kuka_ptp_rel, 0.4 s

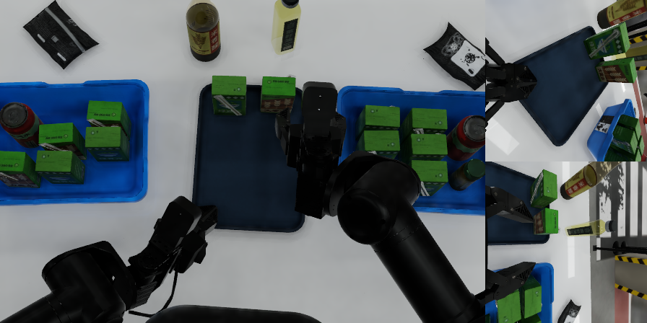R joints -19 -23 32 -104 -69 46 -60, 530 -115 146, 71 -2 -71, -2 -100 1, 70. L joints -8 43 -56 -103 40 23 19, 374 54 20, 59 -42 -69, -58 -82 0, 0. Camera 134 -10 1176, 28 1 -96, 3 -100 0

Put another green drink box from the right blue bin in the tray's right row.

R: PTP_REL {A1 11.88, A2 -16.52, A3 -10.06, A4 -11.37, A5 -5.83, A6 -1.39, A7 7.65}
R: GRIP(70.6)
